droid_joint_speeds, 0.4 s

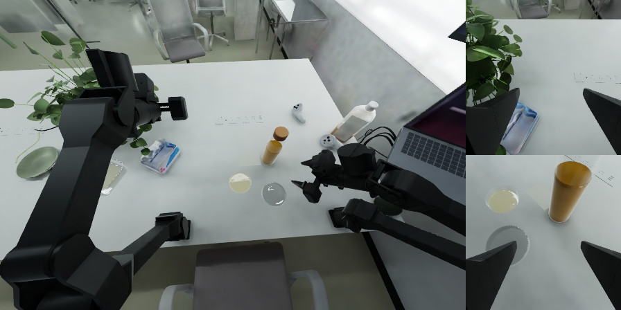R joints 39 40 29 -38 -7 -9, 162 -150 116, 43 50 -75, 77 -64 2, 86. L joints 2 70 73 -44 -1 0, 352 322 280, 76 4 -65, 4 -100 -1, 86. Camera -1 114 603, 46 -3 -88, -7 -100 0

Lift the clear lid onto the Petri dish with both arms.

[0.51, -0.41, -0.57, 0.06, -0.12, -0.12, 0.00, 0.00, 0.00, 0.00, 0.00, 0.00, 0.00, 0.00]
